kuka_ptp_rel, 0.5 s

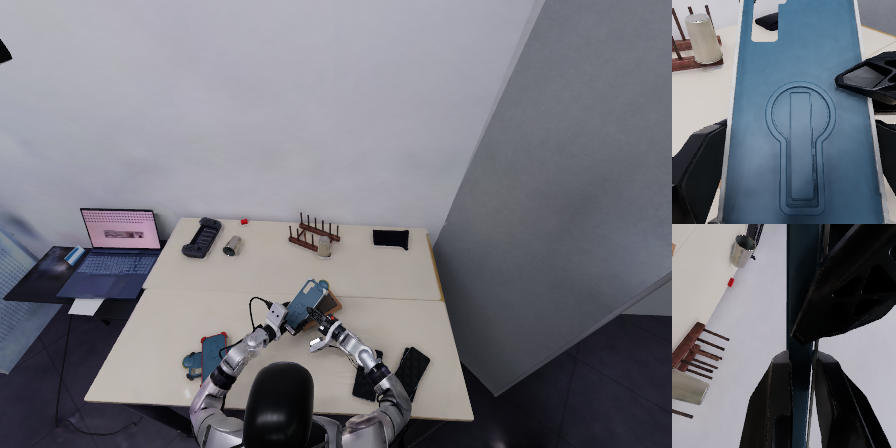R joints -39 -36 31 0 -71 -16 -3, 367 -12 165, 66 76 -2, -33 31 89, 12. L joints -38 40 -20 -19 -49 41 -1, 367 32 154, 72 -65 -26, -67 -74 0, 79. Camera -101 -68 1036, 70 -3 -71, -2 -100 2

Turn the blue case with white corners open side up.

R: PTP_REL {A1 0.06, A2 0.00, A3 0.01, A4 -0.01, A5 -0.22, A6 0.03, A7 0.24}
R: GRIP(0.5)
L: PTP_REL {A1 -0.14, A2 0.20, A3 0.04, A4 0.15, A5 -0.11, A6 -0.33, A7 -0.57}
L: GRIP(82.8)
